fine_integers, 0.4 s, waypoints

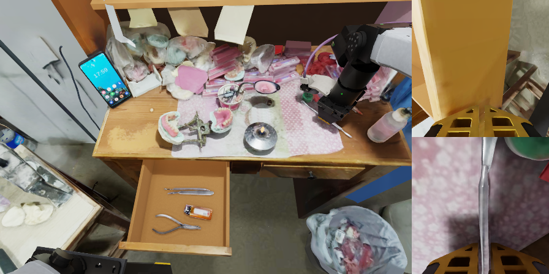R 440 -254 171, -2 0 -100, 76 -65 -1, 5. L 31 125 116, 64 5 -76, -76 -4 -65, 0. Camera 56 -1 707, 48 11 -87, 12 -99 -6
44044,-25388,17140,-28508,-13091,310,528,3117,12458,11594,-18593,17498,-6322,0

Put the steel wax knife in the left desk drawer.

44901,-25345,20941,-28754,-13202,-1094,0,3097,12457,11593,-18615,17501,-6326,0
